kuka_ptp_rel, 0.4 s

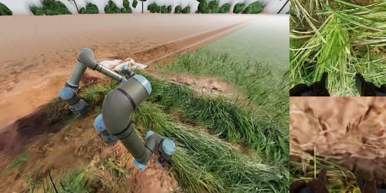R joints -2 -57 127 -167 -92 -77, 107 -779 95, -3 -11 -99, 26 96 -12, 55. L joints 57 -46 91 -174 -95 -12, 743 -64 229, 47 -39 -79, 41 89 -20, 50. Camera -82 -706 969, 58 39 -71, 55 -83 0

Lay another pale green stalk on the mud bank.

R: GRIP(55.0)
L: PTP_REL {A1 -0.13, A2 1.56, A3 -1.36, A4 -0.25, A5 0.06, A6 -0.10}
L: GRIP(30.2)
